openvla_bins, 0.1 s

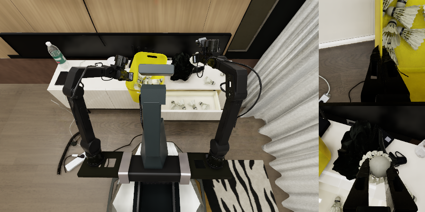R 231 -316 936, -19 -47 86, 97 -24 8, 21. L -199 -187 980, 14 -10 99, 99 12 -13, 3. Camera 950, 0 -48 -88

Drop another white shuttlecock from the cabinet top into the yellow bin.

116 128 128 130 125 126 0 128 128 128 128 128 128 0
